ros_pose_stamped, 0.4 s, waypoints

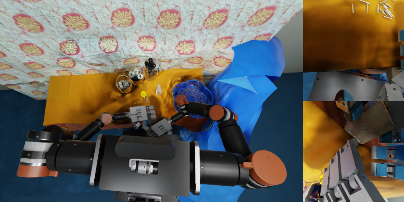R 257 -27 9, 67 29 -68, 24 -96 -16, 40, tips -99 -61 139, -112 -130 143, -72 -125 130, -45 -140 127. L 263 81 38, 4 28 -96, 74 -66 -16, 119, tips -105 42 146, -143 183 138, -113 199 137, -81 211 137. Camera 36 -15 1238, 31 2 -95, 7 -100 0
right_pose: {position: {x: 0.2567, y: -0.0270, z: 0.0092}, orientation: {x: -0.914, y: -0.082, z: -0.378, w: 0.124}}
right_gripper: {position: 0.0402}
right_thumb: {thumb_x: -0.0990, thumb_y: -0.0613, thumb_z: 0.1387}
right_index: {index_x: -0.1119, index_y: -0.1298, index_z: 0.1426}
right_middle: {middle_x: -0.0716, middle_y: -0.1248, middle_z: 0.1305}
right_ring: {ring_x: -0.0454, ring_y: -0.1403, ring_z: 0.1267}
left_pose: {position: {x: 0.2628, y: 0.0812, z: 0.0378}, orientation: {x: -0.908, y: -0.395, z: -0.076, w: 0.120}}
left_gripper: {position: 0.1193}
left_thumb: {thumb_x: -0.1049, thumb_y: 0.0423, thumb_z: 0.1455}
left_index: {index_x: -0.1426, index_y: 0.1830, index_z: 0.1384}
left_middle: {middle_x: -0.1132, middle_y: 0.1994, middle_z: 0.1374}
left_ring: {ring_x: -0.0811, ring_y: 0.2108, ring_z: 0.1365}

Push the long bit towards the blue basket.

right_pose: {position: {x: 0.2565, y: -0.0270, z: 0.0093}, orientation: {x: -0.914, y: -0.082, z: -0.377, w: 0.124}}
right_gripper: {position: 0.0389}
right_thumb: {thumb_x: -0.0987, thumb_y: -0.0613, thumb_z: 0.1387}
right_index: {index_x: -0.1121, index_y: -0.1301, index_z: 0.1427}
right_middle: {middle_x: -0.0718, middle_y: -0.1251, middle_z: 0.1306}
right_ring: {ring_x: -0.0455, ring_y: -0.1403, ring_z: 0.1267}
left_pose: {position: {x: 0.2574, y: 0.0806, z: 0.0385}, orientation: {x: -0.908, y: -0.395, z: -0.076, w: 0.120}}
left_gripper: {position: 0.1191}
left_thumb: {thumb_x: -0.1047, thumb_y: 0.0426, thumb_z: 0.1454}
left_index: {index_x: -0.1427, index_y: 0.1831, index_z: 0.1384}
left_middle: {middle_x: -0.1127, middle_y: 0.1986, middle_z: 0.1376}
left_ring: {ring_x: -0.0807, ring_y: 0.2101, ring_z: 0.1367}
